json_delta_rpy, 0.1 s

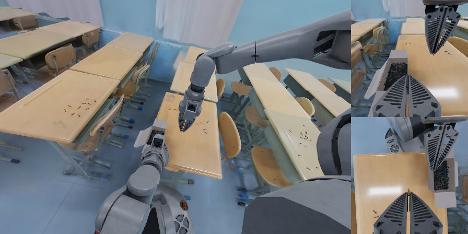R 420 -220 96, -7 5 -100, 47 88 1, 5. L 380 -103 55, 73 -34 -60, -43 -90 0, 2. Base. Head -18 48. Camera 54 8 613, 63 -29 -72, -26 -95 17

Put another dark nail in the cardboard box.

{"right": {"position": {"x": 2.9, "y": 26.4, "z": 0.3}, "rotation": {"roll": 0.4, "pitch": 0.6, "yaw": 1.2}, "grip": 0.00}, "left": {"grip": 0.00}}
